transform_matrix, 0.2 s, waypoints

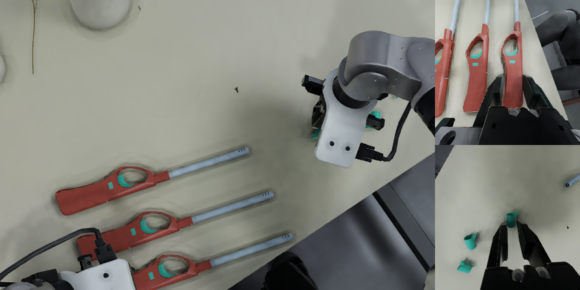R 259 -250 15, -3 23 -97, 74 66 13, 14. L 219 78 13, -16 -62 -77, -97 26 0, 29. Camera 157 -11 827, 19 -12 -97, -54 -84 0
right matrix: -0.668 0.743 -0.035 0.259 0.717 0.656 0.234 -0.250 0.197 0.132 -0.971 0.015; gripper: 0.014
left matrix: -0.199 -0.966 -0.164 0.219 -0.743 0.257 -0.618 0.078 0.639 -0.001 -0.769 0.013; gripper: 0.029

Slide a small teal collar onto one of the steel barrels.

right matrix: -0.663 0.747 -0.038 0.258 0.719 0.651 0.242 -0.248 0.206 0.133 -0.970 0.024; gripper: 0.001
left matrix: -0.198 -0.967 -0.163 0.220 -0.743 0.256 -0.618 0.078 0.639 -0.001 -0.769 0.018; gripper: 0.018
